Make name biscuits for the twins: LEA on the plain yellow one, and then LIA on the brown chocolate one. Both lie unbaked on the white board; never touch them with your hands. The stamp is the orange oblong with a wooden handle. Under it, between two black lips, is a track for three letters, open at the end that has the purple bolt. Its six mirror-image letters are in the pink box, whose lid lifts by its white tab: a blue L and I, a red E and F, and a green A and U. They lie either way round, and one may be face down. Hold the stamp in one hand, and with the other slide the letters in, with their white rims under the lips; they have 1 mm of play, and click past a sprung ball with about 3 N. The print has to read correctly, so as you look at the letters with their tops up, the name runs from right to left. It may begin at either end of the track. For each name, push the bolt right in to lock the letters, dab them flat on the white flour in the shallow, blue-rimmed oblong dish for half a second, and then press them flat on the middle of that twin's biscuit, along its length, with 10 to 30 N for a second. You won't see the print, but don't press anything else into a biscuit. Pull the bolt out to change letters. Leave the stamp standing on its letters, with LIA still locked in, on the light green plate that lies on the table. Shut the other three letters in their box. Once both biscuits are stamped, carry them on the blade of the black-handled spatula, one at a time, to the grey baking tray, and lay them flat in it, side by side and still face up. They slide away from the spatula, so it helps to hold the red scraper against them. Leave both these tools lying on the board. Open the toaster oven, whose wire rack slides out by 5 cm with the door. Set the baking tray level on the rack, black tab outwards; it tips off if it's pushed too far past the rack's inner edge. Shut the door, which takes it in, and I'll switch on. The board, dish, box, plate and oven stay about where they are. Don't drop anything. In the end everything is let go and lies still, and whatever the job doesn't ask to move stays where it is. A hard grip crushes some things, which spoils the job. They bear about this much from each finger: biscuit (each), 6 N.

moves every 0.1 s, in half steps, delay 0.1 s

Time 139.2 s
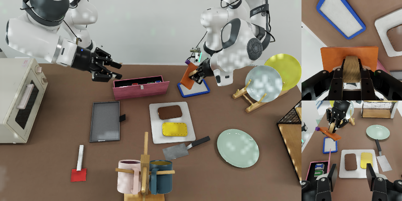C554 R476639382585552511512503401049e402583493 L554684422464583541452521415025e599583503

L518528530466542487490
L518528530466542487490
L518528530466544489490
L518528530466544489490
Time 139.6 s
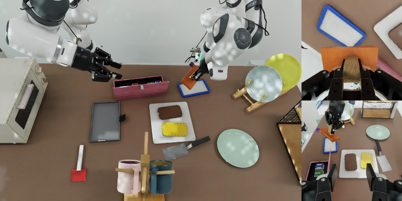C554 R476639382585552511512503401049e402583493 L557689425477591533436511424025e597583511

L517528532468546489490
L517528532468546487490
L515528532468546487490
L516528530468546487490
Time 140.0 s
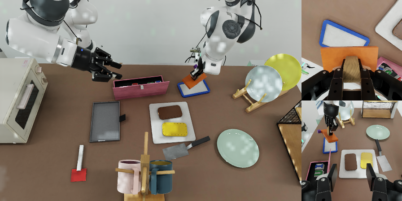C554 R476639382585552511512503401049e402583493 L560694428487597522420504440025e596583521

L516528530468548487490
L518526530470548488490
L516532530470546490490
L514536528472542490490
